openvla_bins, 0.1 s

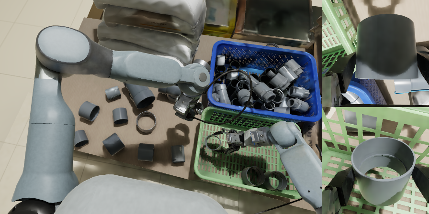R 243 167 926, -71 22 67, -6 -96 26, 70. L 122 12 875, 9 32 94, -85 -46 24, 74. Camera 1026, 0 -37 -93

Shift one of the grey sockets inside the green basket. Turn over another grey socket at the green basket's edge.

126 129 128 127 119 152 147 129 132 136 143 144 138 156
